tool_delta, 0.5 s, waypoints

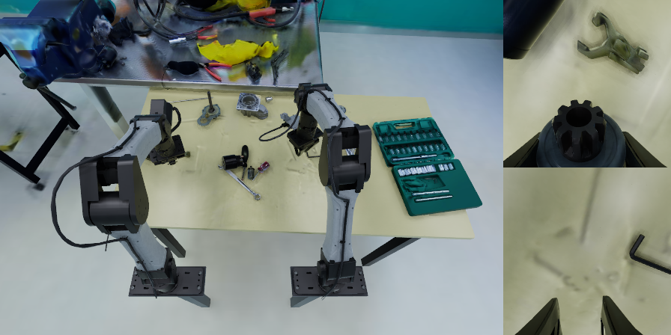R 167 768 528, -1 100 -7, 85 4 52, 28. L -275 754 493, -12 96 24, 93 3 36, 49. Camera 845, 0 86 51, 100 1 0

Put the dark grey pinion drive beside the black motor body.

R520444478500506592509 L501471560497498502456
